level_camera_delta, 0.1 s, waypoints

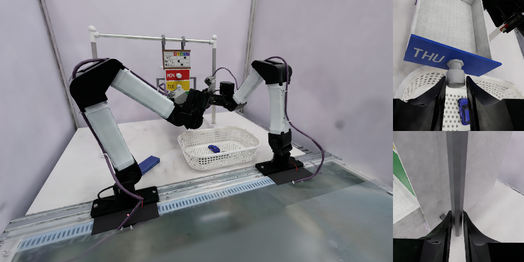R -9 273 1002, -90 -2 43, 43 0 90, 12. L -28 277 755, -21 16 96, 83 -50 27, 24. Camera 456, 0 40 91, 100 0 0

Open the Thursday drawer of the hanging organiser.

R502500502501501500488 L499502496499502500476
